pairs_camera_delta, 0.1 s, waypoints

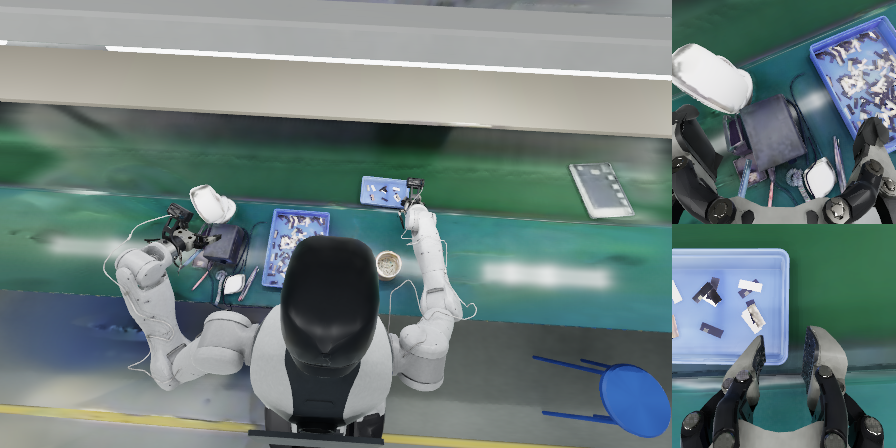R 333 -112 1323, 8 -43 90, 99 11 -3, 34. L -446 9 1010, 38 -45 81, 88 43 -17, 120. Camera 1234, 1 -37 -93

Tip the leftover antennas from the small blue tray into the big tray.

R: position x=+0 y=-2 z=-1 rotation rx=+0.1 ry=+0.1 rz=+0.2 grip=-1
